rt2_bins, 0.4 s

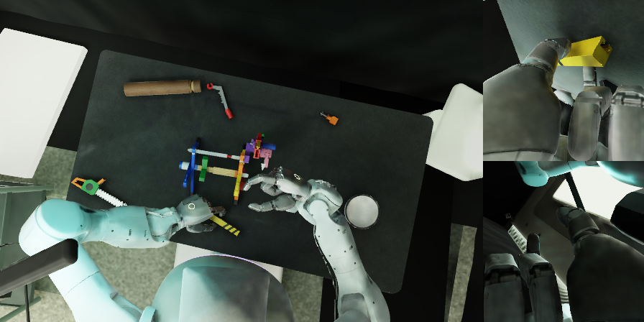R 334 -17 293, -46 88 6, -88 -45 -16, 37, tips -52 -73 200, -48 -118 200, -27 -79 96, -7 -82 91, 12 -87 82. L 226 71 14, -19 -46 -87, 92 -39 1, 28, tips -50 76 194, -50 115 195, -26 78 96, -7 82 92, 11 86 82. Camera 381 10 1287, 4 1 -100, 16 -99 0

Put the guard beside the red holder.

0 128 128 128 128 128 128 149 128 128 128 128 128 128 128 128 128 128 128 128 128 128 128 128 128 126 128 128 128 255 131 133 126 130 123 126 128 128 128 128 128 128 128 128 128
